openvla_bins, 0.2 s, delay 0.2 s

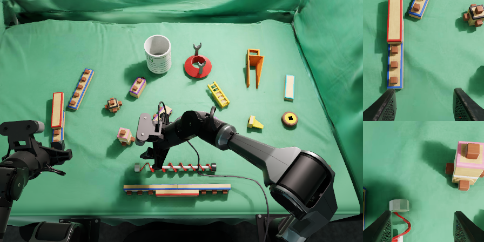R -102 76 783, -63 33 70, 8 -87 48, 50. L -327 62 674, -7 -26 96, 100 -8 5, 48. Camera 851, 1 -38 -92

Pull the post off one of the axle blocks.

124 130 133 127 129 127 126 128 128 128 128 128 128 123
